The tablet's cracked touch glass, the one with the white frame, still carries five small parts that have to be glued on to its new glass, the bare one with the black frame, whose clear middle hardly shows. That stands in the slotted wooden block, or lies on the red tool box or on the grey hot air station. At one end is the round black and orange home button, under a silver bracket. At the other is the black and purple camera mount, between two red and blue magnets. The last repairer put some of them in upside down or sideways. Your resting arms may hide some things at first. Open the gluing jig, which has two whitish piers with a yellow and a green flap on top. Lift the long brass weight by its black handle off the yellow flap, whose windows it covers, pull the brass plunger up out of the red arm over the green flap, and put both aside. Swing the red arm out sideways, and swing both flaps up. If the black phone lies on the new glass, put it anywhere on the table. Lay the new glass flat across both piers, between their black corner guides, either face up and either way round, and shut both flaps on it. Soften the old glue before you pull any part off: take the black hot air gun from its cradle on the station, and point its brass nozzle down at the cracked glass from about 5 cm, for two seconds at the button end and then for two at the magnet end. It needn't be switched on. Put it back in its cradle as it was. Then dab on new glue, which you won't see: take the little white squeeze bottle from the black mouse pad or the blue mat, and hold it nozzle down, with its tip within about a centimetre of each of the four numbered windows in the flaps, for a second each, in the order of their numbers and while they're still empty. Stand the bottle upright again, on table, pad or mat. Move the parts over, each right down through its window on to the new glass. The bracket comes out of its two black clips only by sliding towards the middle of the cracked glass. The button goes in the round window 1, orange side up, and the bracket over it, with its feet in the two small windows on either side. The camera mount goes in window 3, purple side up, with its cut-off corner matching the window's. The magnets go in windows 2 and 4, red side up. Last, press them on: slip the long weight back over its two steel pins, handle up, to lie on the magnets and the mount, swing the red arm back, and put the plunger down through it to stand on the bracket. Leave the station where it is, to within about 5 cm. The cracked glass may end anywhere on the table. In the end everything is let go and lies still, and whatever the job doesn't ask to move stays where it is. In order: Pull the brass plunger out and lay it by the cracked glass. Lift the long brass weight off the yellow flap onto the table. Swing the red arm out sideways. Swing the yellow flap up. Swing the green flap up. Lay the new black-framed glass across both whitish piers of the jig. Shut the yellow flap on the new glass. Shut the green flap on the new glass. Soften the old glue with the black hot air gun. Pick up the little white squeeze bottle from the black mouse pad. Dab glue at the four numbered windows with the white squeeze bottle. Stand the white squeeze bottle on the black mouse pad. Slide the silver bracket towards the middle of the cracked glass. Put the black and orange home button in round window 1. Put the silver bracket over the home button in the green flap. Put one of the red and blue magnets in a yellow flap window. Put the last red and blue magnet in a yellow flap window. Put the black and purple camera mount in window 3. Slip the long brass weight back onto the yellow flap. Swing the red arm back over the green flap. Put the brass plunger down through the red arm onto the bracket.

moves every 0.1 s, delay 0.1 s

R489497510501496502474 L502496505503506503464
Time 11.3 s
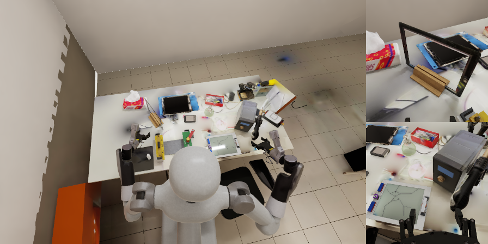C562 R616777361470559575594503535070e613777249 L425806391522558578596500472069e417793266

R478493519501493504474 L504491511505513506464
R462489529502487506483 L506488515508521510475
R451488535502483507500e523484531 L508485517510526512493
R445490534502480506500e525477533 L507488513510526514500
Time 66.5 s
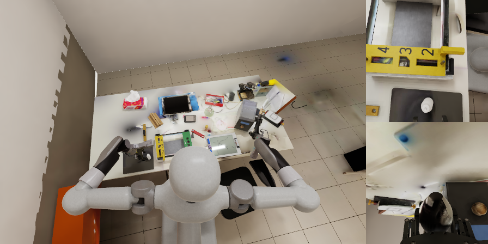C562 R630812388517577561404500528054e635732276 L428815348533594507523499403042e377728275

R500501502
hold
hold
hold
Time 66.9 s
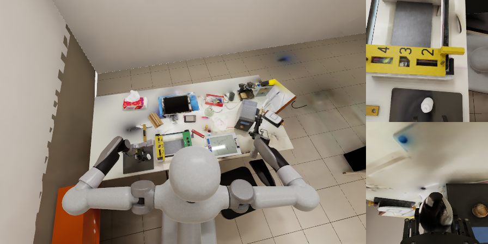C562 R630812389518578560404500528054e635732277 L428815348533594507523499403042e377729275

hold
R500500500499500500504 L503507504495500499500
L505513507490500498500
L510520509492500498500
L511523507496500499500
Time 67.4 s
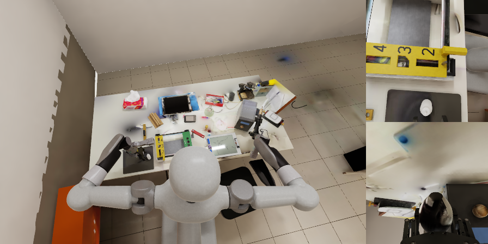C562 R630812389518578560404500528054e635732277 L429818350535594499522491403042e377735280

L510524501
L509524499
R500500500500500500516 L505516498499500500494
R500500500500500500516 L501507498499500500494
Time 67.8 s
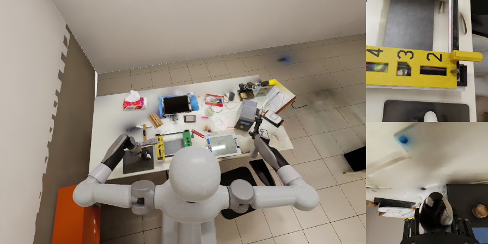C562 R630812389518578560404500528056e635732277 L433826351536593497522488403041e379742284

R500500500500500500512 L499502500500500500488
L499502500500500500488
L499502499500500500488
L499501499500500500488
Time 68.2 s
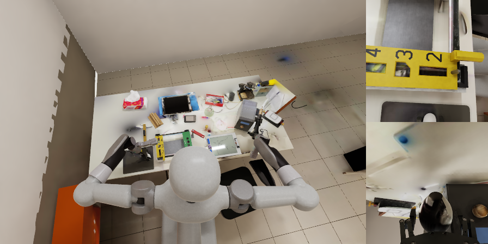C562 R630812389518578560404500528069e635733277 L433827351536593497522488403028e379743284

L499501499499500500488
L500501499499500500488
L500501500500500500489
L500501501500500501491
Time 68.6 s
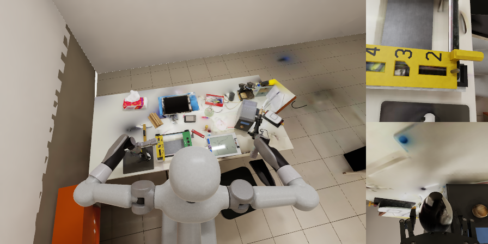C562 R630812389518578560404500528069e635733277 L433827350536593496522487403016e379743284

L500501500500500501491
L500500500500500500494
L500500500500500500504
R499489495497500501500 L500496500
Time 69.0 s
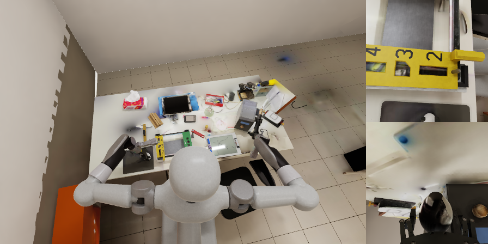C562 R630812389518578560404500528069e635732277 L433827351536593496522488403015e379743284

R497479491493500502500 L500491500
R491465489489502506494 L500481500
R484460486485503511494 L500473500
R467468495491508519488 L502466503504499495500
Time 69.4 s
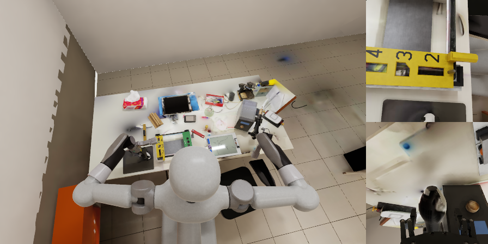C562 R626802382510590543405496531064e635732277 L433821350535593496522487403015e378739282

R453482501496513525489 L505463505507498490500
R448492499495514526493 L506464505508497482500
R450493498494514525500 L510466505508496475500
R451493498492514525490 L508469506507495474500
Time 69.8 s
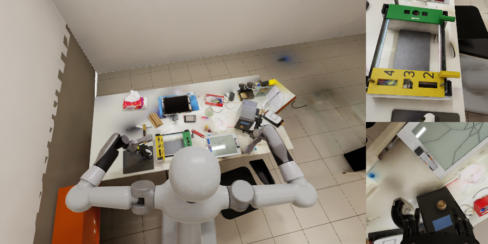C562 R607797381487592537418469548054e634732281 L438807353555583506522492403015e377731277

R451493497490514525494 L509471505506495474500
R452493498488514524493 L511472505506495474500
R453494498487513523500 L512473505506494474500
R453495497486513523500 L512473505507493473500
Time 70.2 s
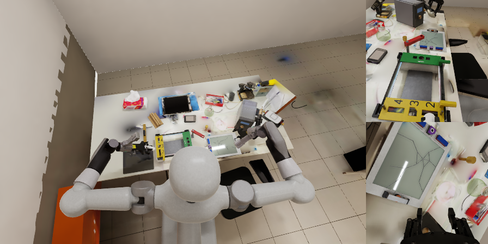C562 R586794380460587529446452569045e634733285 L444792355582554518525493404015e377725273

R454496496484513522500e496513513 L512474504507493474500
R454496495481512521500e495515515 L512475504507493474500
R453498494480511522500 L513475504507492473500
R454497495480510521500 L513476504507491473500
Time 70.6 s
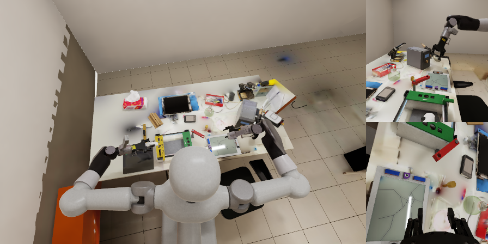C562 R564790379434573518479460589044e631738292 L450778358594510533534493406015e377726273

R455496496479510520500 L513476503507491474500
R455495496477509520500 L512482501505494480500
R456496496476507519500 L509488500503496485500
R456496496476506518500 L505494500501498492500
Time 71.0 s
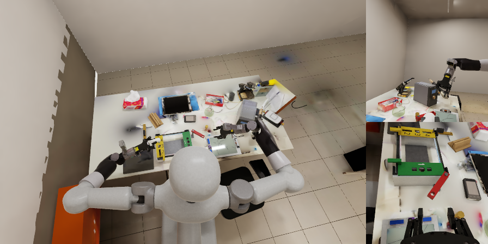C562 R547786378418557509499483599044e629742298 L453770360589482541540491409015e377731275

R456496495475506518500 L503500499
R457496496475505517500
R457496496474504517500
R456495496474503516500e482528514
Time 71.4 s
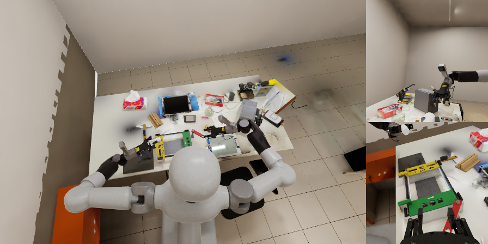C562 R527782376405531499506524597044e623750306 L454769360588478542541489409015e377733276

R457495495473503516500e480530512
R457494495473502517500
R458496495473501516500
R457495496472501515500
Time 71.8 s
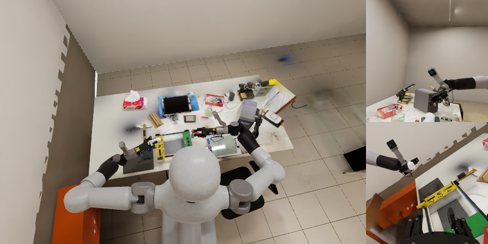C562 R510778375400505495499559580044e615760311 L454769360588478542541489409015e377733276

R457495495472500515500
R457495495473499515500
R457495495472498515500e468535501
R453495491476498513500e466535497
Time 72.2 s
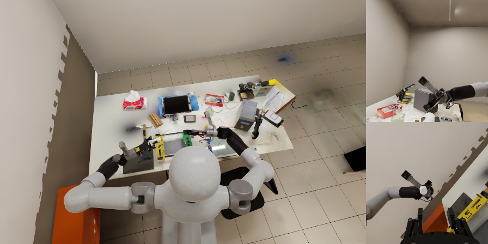C562 R495775375401484497485582555044e606769314 L454769360588478542541489409015e377733276

R449494487480499511500
R451494481488498506500
R454494478496498503500
R466495483
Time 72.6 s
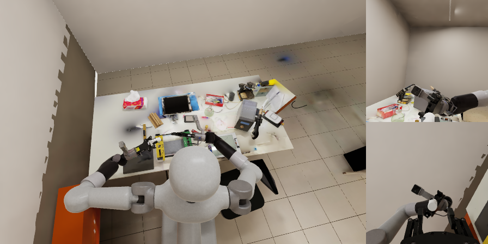C562 R476772371404472501474590536044e594780313 L454769360588478542541489409015e377733276

R475497486e485512495
R488500493e491509495
R496500495
R500502499
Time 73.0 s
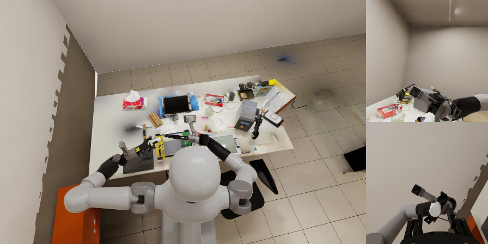C562 R468770367404471500473589535044e589783313 L454769360588478542541489409015e377733276

R500502499
R500502499
R500503499
R500503499
R500502499
R500502499
R500502499
R500502499
R500502499
R500502499
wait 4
R490499495
R480499491
R476497488499499500500
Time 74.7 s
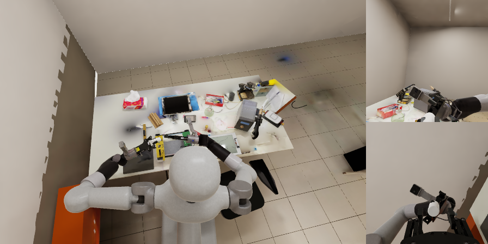C562 R465771366404472500474590535044e588784312 L454769360588478542541489409015e377733276

R478496489
R481495491
R482496491
R489498495500500501494
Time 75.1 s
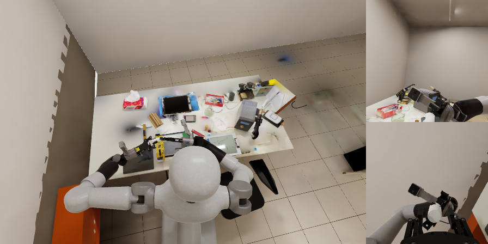C562 R456770361404472500474590534044e583786313 L454769360588478542541489409015e377733276

R495499497500500500494
R499499500500500500488
R500499500500500500488
R500499501500500501488e497503497
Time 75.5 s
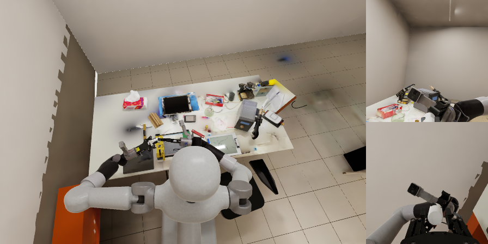C562 R455770360404472500474590534033e582786313 L454769360588478542541489409015e377733276

R500499501500500501488e497503497
R500499501500500500488
R500500501500500500488
R500500501500500500488
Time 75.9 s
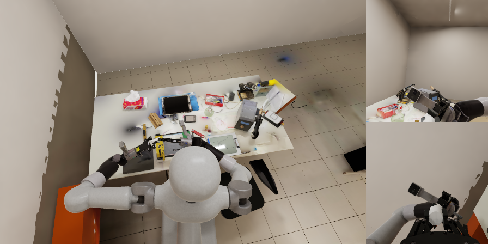C562 R455770360404472499473590534021e581787312 L454769360588478542540489409015e377733276

R500500501500500500494
R500500501500500500494
R500500501500500500494 L500500500500500500528
R500500501500500500504 L500500500500500500528
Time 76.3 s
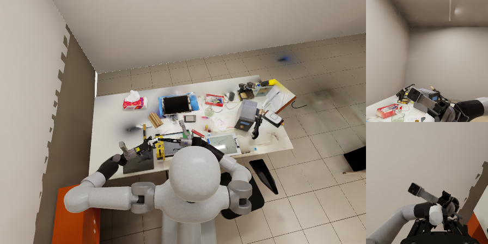C562 R455770360404472499473590534021e581787312 L454769360588478542540489409018e377733276

L500500500500500500521
L500500500500500500506
hold
hold
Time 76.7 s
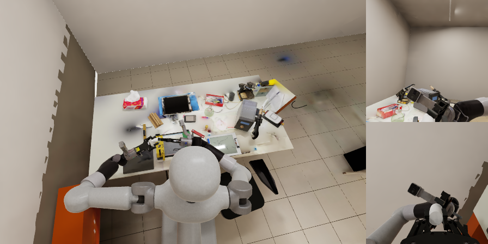C562 R455770361404472499473590534021e581787312 L454769360588478542540489409042e377733276

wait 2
R509501504 L494499497
R518502508 L489498495
R529509512506500492500 L481499492
R534513513512499484500 L475499490
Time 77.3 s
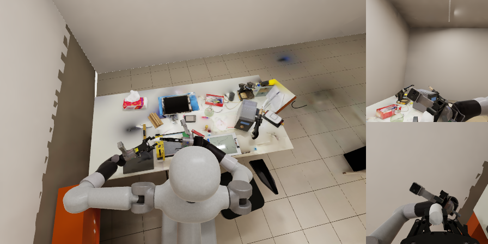C562 R459771362404473498474590535021e584785313 L452768358588477541540488409042e377730275

R535513513518499478500 L469505488499501510500
R533513511521498475500 L465510486498503518500
R533513509522497475500e525474509 L462512484498504524500
R533513510522498475500e521476507 L461513484498505526500
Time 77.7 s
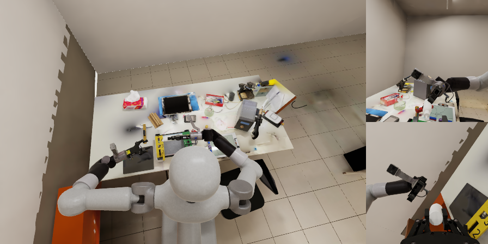C562 R472778365401506492501583556021e596775317 L440770353592491539539493408042e377721272

R532512510521498475500 L469510488498504521500
R533511510521498475500 L477507492499503515500
R533511510521498475500 L489504495499502508500
R533512509521497475500 L495501498500500503500
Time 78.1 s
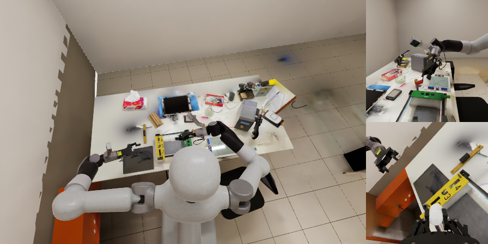C562 R485784369410544496525558578021e603765320 L429774348593515534535500406042e379711269

R532512509521497475500
R532512509521497475500
R532514508521497475500e510469506
R532516508520497475500e508470505
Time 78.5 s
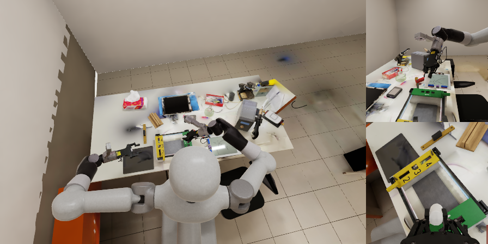C562 R498791372432573510536521591021e608755322 L428774348592517534535500406042e379710268

R521521506513498484500
R507526502505499494500
R503520499
R502508498e502498499
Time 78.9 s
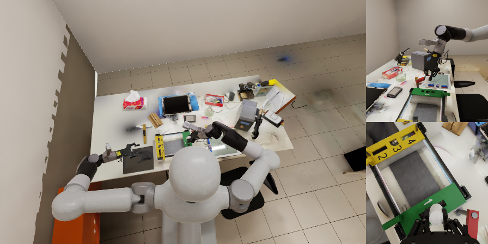C562 R505800373447582520535500594021e609749323 L428774348592517534535500406042e379710268

Re502496500
R501500502
hold
hold
